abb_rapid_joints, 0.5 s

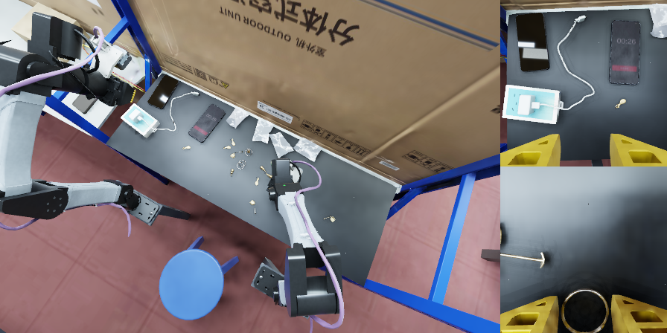R joints 32 102 55 -30 9 33, 304 -152 16, 28 -1 -96, -5 -100 -1, 28. L joints 12 77 99 -83 7 12, 275 350 322, 49 -2 -87, -3 -100 0, 25. Camera 108 -114 847, 25 12 -96, 47 -88 1
T_ROB_R: MoveAbsJ [31.7,102.1,55.4,-29.7,8.8,33.4], vmax, fine, tool0;
T_ROB_R: g_MoveTo 27.7;
T_ROB_L: MoveAbsJ [11.9,76.5,98.7,-83.4,6.7,12.2], vmax, fine, tool0;
T_ROB_L: g_MoveTo 25.4;

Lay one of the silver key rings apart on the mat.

T_ROB_R: MoveAbsJ [31.5,102.1,56.0,-30.4,8.3,33.3], vmax, fine, tool0;
T_ROB_R: g_MoveTo 42.7;
T_ROB_L: g_MoveTo 25.9;
